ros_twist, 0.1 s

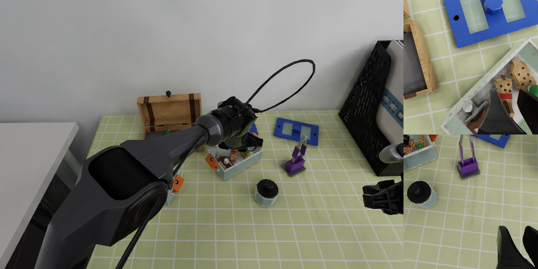R 225 -279 164, 57 5 -82, 9 -100 0, 21. L 433 -34 55, 40 -8 -91, -24 -97 -2, 24. Camera 13 42 567, 67 2 -74, 0 -100 -3

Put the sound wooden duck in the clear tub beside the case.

right_twist: {linear: {x: 0.000, y: 0.000, z: 0.000}, angular: {x: 0.00, y: 0.00, z: 0.00}}
right_gripper: {position: 0.021}
left_twist: {linear: {x: 0.041, y: 0.106, z: 0.042}, angular: {x: -0.04, y: -0.03, z: 0.01}}
left_gripper: {position: 0.023}
